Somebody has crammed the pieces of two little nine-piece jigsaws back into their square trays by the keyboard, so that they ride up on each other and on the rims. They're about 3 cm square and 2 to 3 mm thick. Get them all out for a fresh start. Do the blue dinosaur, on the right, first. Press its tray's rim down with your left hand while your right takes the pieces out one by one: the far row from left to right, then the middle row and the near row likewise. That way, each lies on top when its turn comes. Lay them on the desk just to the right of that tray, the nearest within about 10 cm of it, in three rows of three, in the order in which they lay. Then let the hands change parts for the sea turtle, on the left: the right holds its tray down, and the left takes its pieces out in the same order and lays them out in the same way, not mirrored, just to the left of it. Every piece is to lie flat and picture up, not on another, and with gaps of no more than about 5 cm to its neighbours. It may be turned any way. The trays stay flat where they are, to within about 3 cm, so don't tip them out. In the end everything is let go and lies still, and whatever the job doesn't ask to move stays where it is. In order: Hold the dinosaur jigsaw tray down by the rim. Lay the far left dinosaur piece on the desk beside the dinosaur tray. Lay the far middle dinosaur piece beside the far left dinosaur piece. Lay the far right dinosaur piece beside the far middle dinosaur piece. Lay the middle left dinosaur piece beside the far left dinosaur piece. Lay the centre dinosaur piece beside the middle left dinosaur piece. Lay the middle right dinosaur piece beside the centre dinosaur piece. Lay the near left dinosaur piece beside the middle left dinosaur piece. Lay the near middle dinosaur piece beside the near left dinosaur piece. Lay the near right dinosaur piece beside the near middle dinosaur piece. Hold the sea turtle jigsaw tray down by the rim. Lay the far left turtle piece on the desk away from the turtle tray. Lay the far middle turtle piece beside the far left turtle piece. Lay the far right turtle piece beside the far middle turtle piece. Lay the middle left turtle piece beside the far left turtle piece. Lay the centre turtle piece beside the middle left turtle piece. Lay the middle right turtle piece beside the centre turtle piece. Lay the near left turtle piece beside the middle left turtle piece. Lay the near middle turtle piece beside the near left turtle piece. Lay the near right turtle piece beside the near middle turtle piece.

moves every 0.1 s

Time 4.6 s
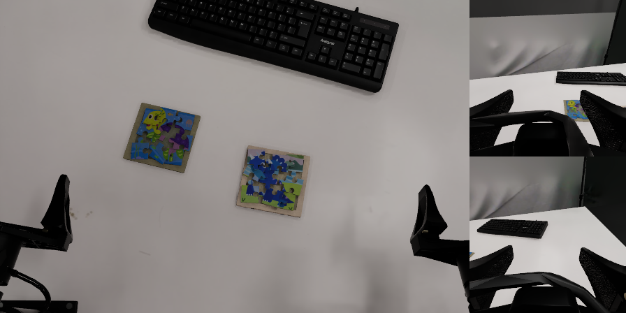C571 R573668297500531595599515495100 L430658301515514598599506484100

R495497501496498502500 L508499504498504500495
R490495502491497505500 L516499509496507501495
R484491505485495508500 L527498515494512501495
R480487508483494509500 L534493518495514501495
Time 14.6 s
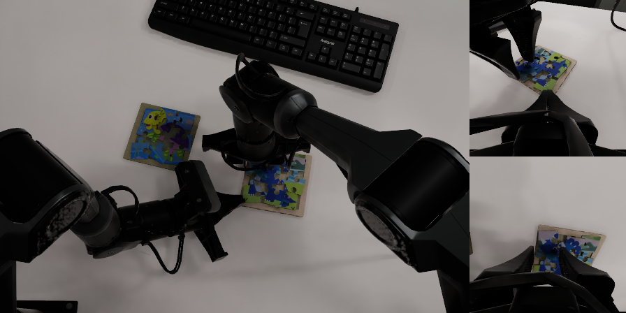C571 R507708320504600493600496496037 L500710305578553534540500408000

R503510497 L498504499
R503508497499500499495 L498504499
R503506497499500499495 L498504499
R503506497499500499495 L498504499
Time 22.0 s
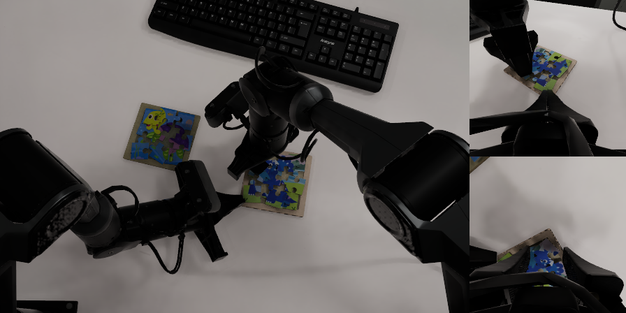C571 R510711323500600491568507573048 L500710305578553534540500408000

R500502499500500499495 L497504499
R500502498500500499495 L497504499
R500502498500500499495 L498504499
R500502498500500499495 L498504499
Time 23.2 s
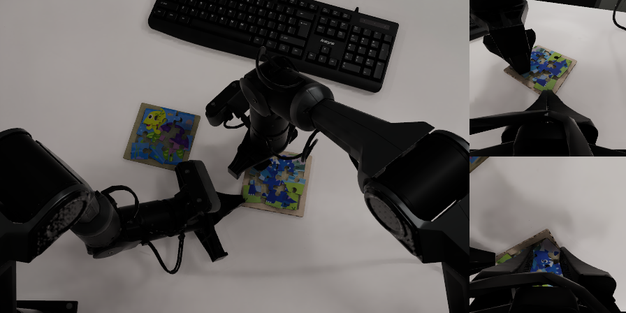C571 R510711324500600492568506573040 L500710305578553534540500408000

R497480502 L498504499
R498481505 L498504499
R497482508502499502500 L498504499
R496483510503500503500 L498504499
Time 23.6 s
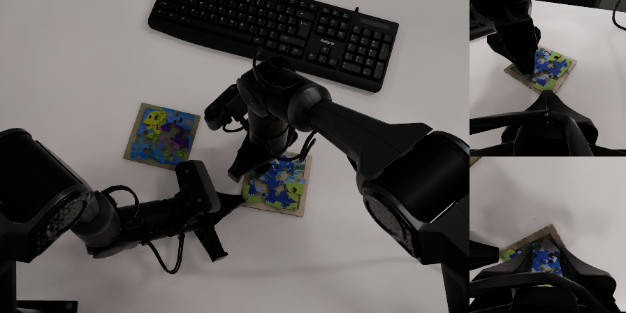C571 R511710322502599489567507574040 L500710305578553534540500408000

R496484510503500503500 L498504499
R496484510503500503500 L498504499
R496484510503500503500 L498504499
R497487507503500502500 L498504499
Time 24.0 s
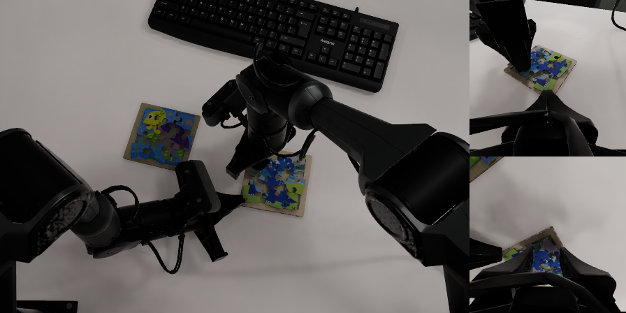C571 R509707323500600491566507575040 L500710305578553534540500408000

R499492504 L498504499
R501497502 L498504499
R501499502 L498504499
R501500502 L497504499
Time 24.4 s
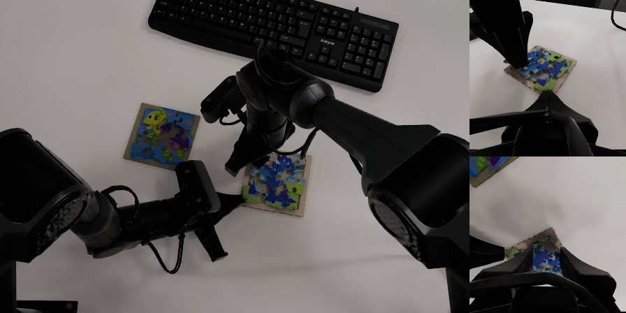C571 R509706324499600492566506575040 L500710305578553534540500408000

L497504499
L498504499
L498504499
L498504499
R514501500501502500500 L498504499
R527501501502504500500 L498504499
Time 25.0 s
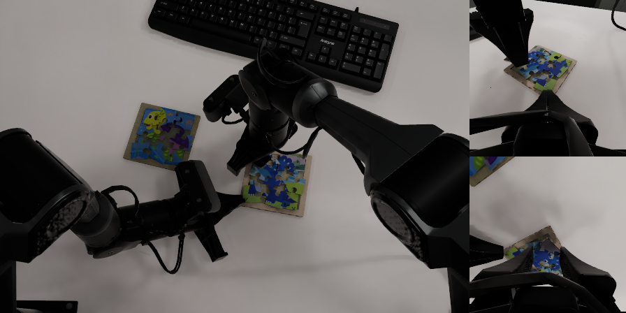C571 R511706324499600492567507574040 L500710305578553534540500408000

R539501501503505500500 L498504499
R543502503504505500500 L498504499
R544502504504504500500 L498504499
R544503504504504499500 L498504499
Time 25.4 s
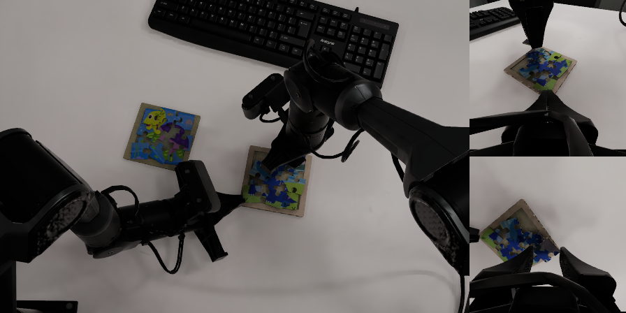C571 R525705324499600494573505568040 L500710305578553534540500408000

R544505503504503499500 L498504499
R543506502504503499500 L498504499
R534512502504502499500 L497504499
R524518501503501500500 L497504499
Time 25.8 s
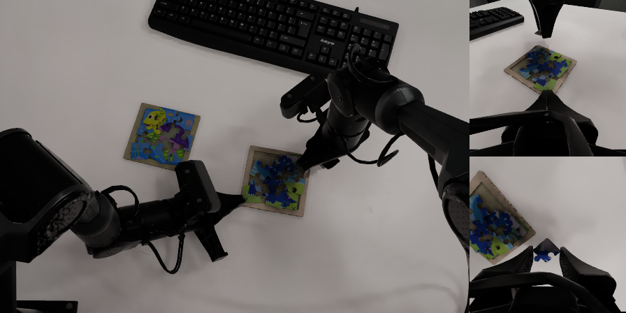C571 R538707324499600497577502564040 L500710305578553534540500408000

R513520499 L498504499
R507519497500498499500 L498504499
R503515497 L498504499
R503512496 L498504499
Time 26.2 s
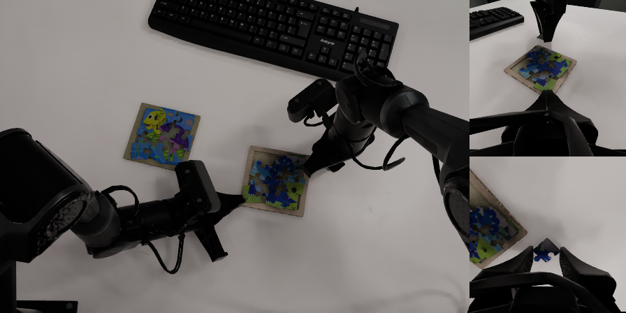C571 R540711324499600499577502564040 L500710305578553534540500408000

R502506498500498499514 L498504499
R501501500501499500508 L498504499
R501497499 L498504499
R501492499 L498504499
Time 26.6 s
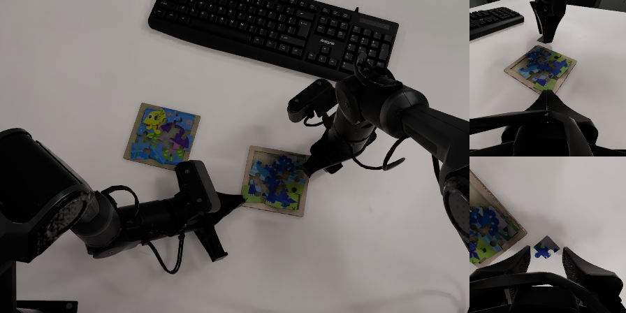C571 R540710325499600499577502564048 L500710305578553534540500408000

R494485497500494499495 L498504499
R488480496500489499495 L498504499
R479483493499482498495 L498504499
R472489491500477498495 L497504499
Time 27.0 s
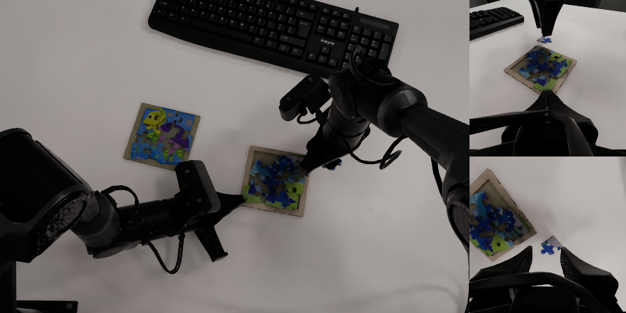C571 R536705324499600499570501571041 L500710305578553534540500408000

R470495490500476498500 L498504499
R473498491500478498500 L498504499
R479501493500482497500 L498504499
R483503494499485497500 L498504499
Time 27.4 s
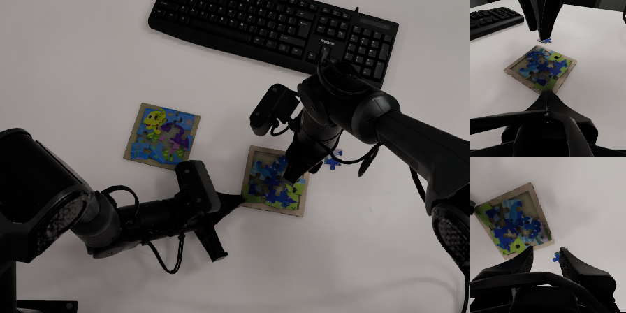C571 R527703322500600500553500585039 L500710305578553534540500408000

R487505494499487497500 L498504499
R489505494499489498500 L498504499
R490505495499490498500 L498504499
R494505496499493498500 L497504499
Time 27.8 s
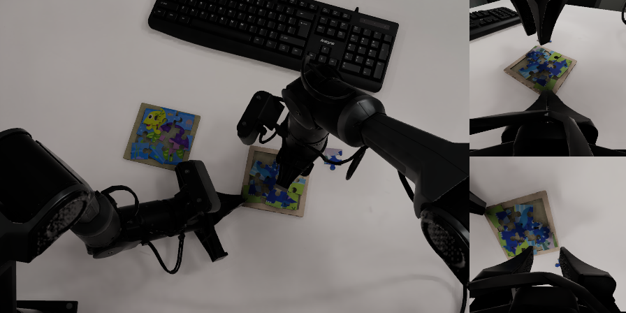C571 R523703321501600500544500590039 L500710305578553534540500408000

R497507497499494498500 L497504499
R500510498500495497500 L498504499
R501511499501495497500 L498504499
R500512499501495497500 L498504499
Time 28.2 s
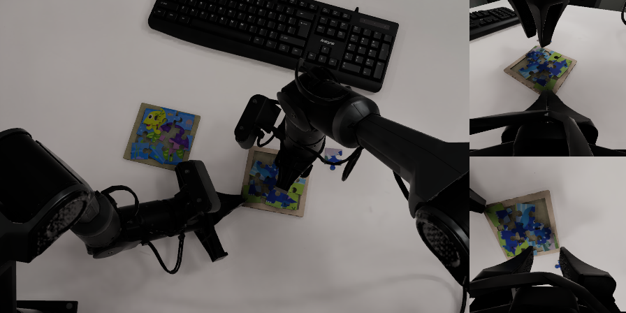C571 R523704321503600500541499591039 L500710305578553534540500408000

R500510498500496497500 L498504499
R500509498500497498500 L498504499
R500508498 L498504499
R500507498 L498504499
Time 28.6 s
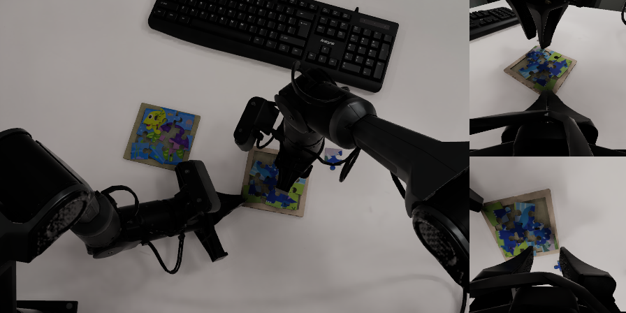C571 R523705321504600500540498592039 L500710305578553534540500408000

R500507498 L498504499
R500507498 L498504499
R500506497 L498504499
R501504497 L498504499
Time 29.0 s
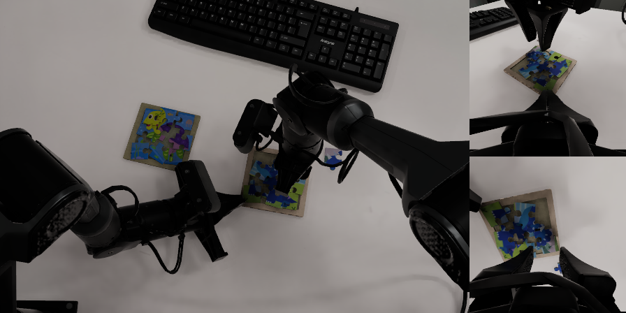C571 R523706321505600500539498592039 L500710305578553534540500408000

R501502498 L498504499
L497504499
L498504499
L498504499
L498504499
R499506501500499500500 L498504499
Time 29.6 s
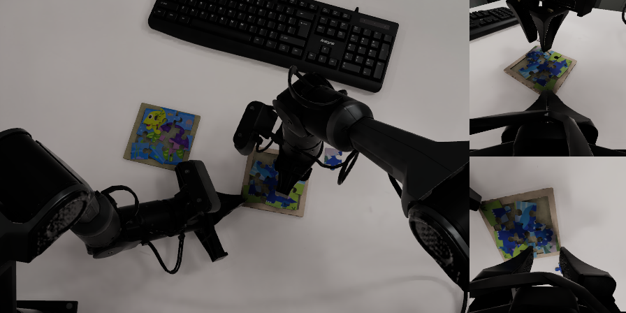C571 R523706320505600500538498592039 L500710305578553534540500408000

R498512501501497499500 L498504499
R499513501 L498504499
R500511500 L498504499
R500506500 L498504499
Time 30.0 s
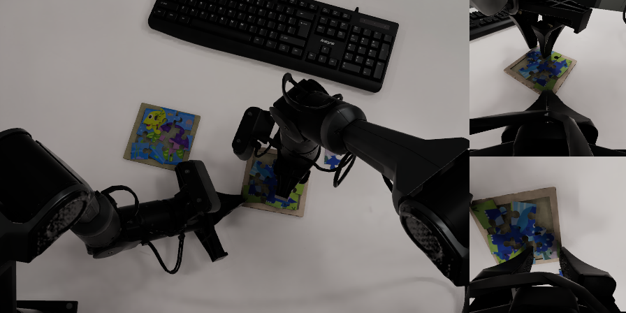C571 R523710320506600501536497593039 L500710305578553534540500408000

R500504500 L497504499
R500502500500500500495 L497504499
R500502500500500500495 L498504499
R500502500500500500495 L498503499
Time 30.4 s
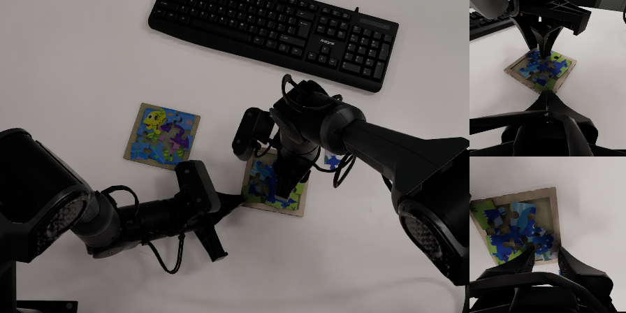C571 R523711321506600501536497593035 L500710305578553534540500408000

R500502499500501500495 L498504499
R501502499500501500495 L498504499
R501501499500500500495 L498504499
R501501500500500500495 L498504499
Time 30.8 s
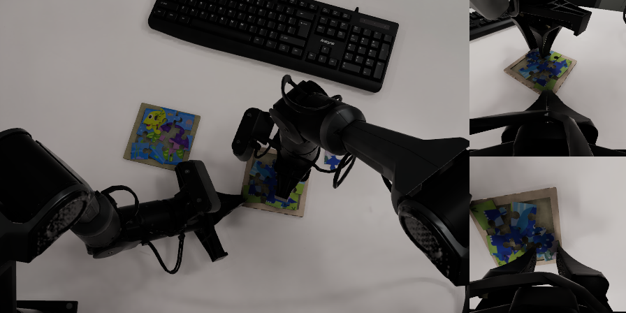C571 R523711320506600501535497593030 L500710305578553534540500408000

R501501500500500500495 L498504499
R501501500500500500495 L498504499
R500501500500500500495 L498504499
R499495501500500500509 L498504499
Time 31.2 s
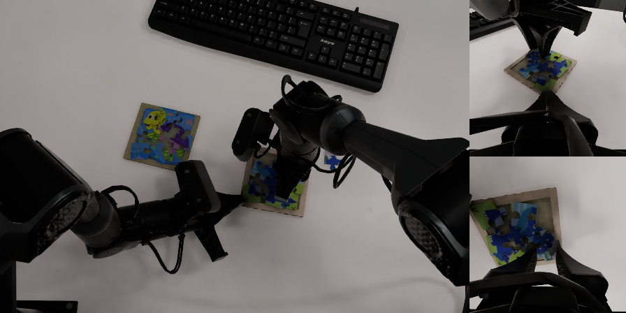C571 R523711320506600501535497593029 L500710305578553534540500408000

R498488503501500501500 L498504499
R498485503 L498504499
R498481502 L498504499
R497482503 L498504499
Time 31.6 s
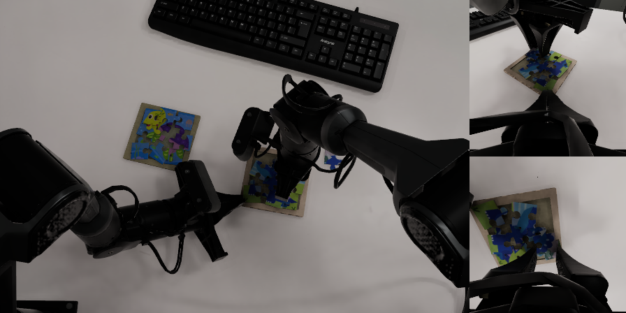C571 R523710320506600501535497593029 L500710305578553534540500408000

R497484503 L498504499
R496487503 L497504499
R496488504 L497504499
R496488504 L498504499
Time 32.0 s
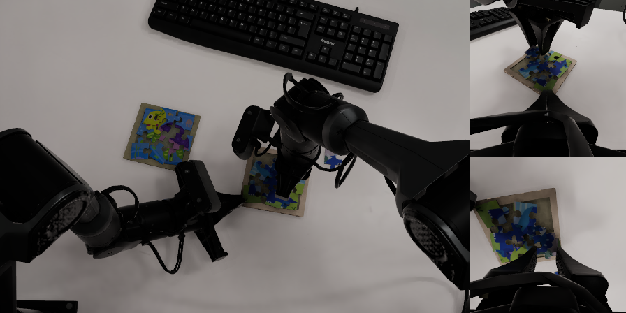C571 R523708321505600502536496593029 L500710305578553534540500408000

R497490503 L498504499
R498494501 L498504499
R499497500 L498504499
L498504499
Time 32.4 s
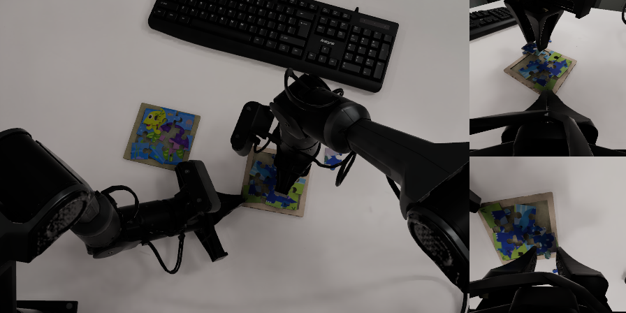C571 R522706321505600503535496593029 L500710305578553534540500408000

L498504499
L498504499
L498504499
L498504499
R511500501 L497504499
R522500502500499501500 L497504499
R535501503500498502500 L497504499
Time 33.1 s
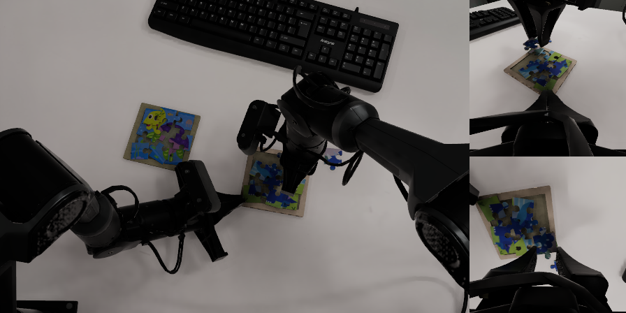C571 R526705322505600502534496594029 L500710305578553534540500408000

R543504502500497502500 L498504499
R537504502500497502500 L498503499
R537504503500497502500 L498503499
R539503503500498503500 L498504499
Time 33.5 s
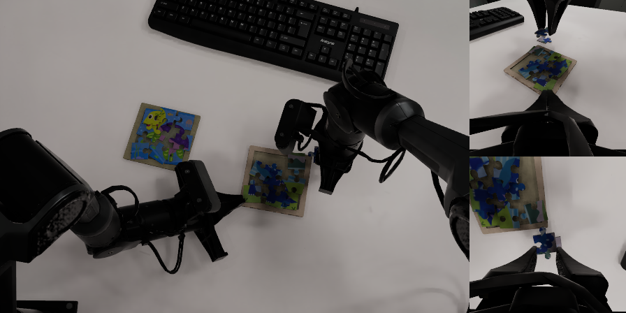C571 R539705322503600502531497595029 L500710305578553534540500408000

R535503502500498503500 L498504499
R536506502500498503500 L498504499
R538508502500497503500 L498503499
R534509501500498502500 L498504499
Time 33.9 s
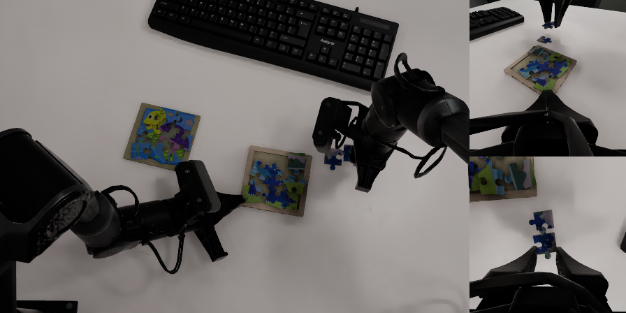C571 R551706323499600502528498596029 L500710305578553534540500408000

R524513500 L498504499
R516517500 L498503499
R511519498 L498504499
R510521495499502501500 L498504499
